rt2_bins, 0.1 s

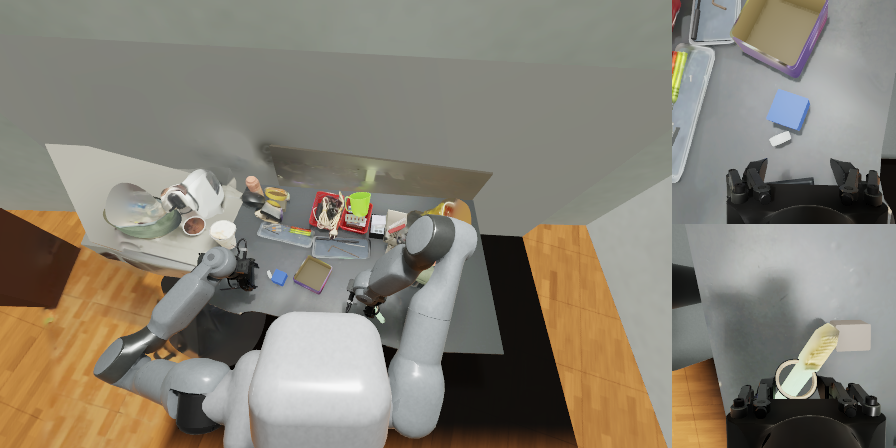R 281 -210 59, -5 -17 -98, 95 -32 0, 47. L 382 246 111, 15 -21 -97, -99 -1 -15, 73. Camera 42 -46 1295, 44 -1 -90, 2 -100 2

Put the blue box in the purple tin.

0 129 128 128 128 128 128 249 130 121 125 132 131 120 48
